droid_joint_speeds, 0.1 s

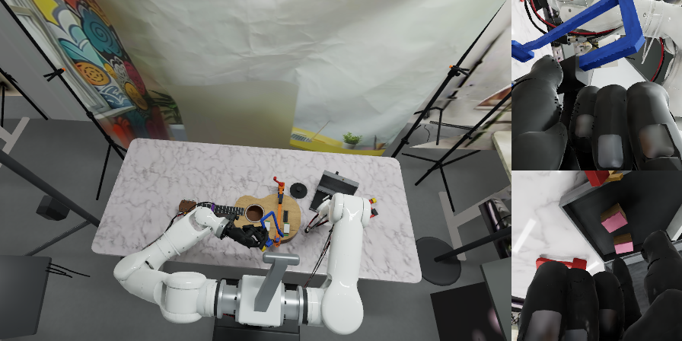R joints -165 82 89 -87 128 11 -41, 512 -369 84, 53 28 -80, -24 95 17, 29, tips 17 -136 208, 30 -158 195, 12 -122 113, 25 -126 115, 25 -115 98. L joints 70 -34 -46 -117 131 5 68, 275 1 304, 47 -75 -47, -65 -65 39, 16, tips -9 154 187, 1 166 191, -9 130 109, -4 126 98, 9 126 85. Camera -80 13 1416, 50 3 -87, 7 -100 0

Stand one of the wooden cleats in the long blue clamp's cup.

[-0.09, 0.09, 0.03, 0.05, 0.28, -0.02, -0.01, 0.64, 0.000, 0.000, 0.000, 0.000, 0.000, 0.000, 0.000, 0.000, 0.000, 0.000, 0.000, 0.000, 0.000, 0.000, 0.000, 0.00, 0.00, 0.00, 0.00, 0.00, 0.00, 0.00, 1.00, 0.000, 0.000, 0.000, 0.000, 0.000, 0.000, 0.000, 0.000, 0.000, 0.000, 0.000, 0.000, 0.000, 0.000, 0.000]
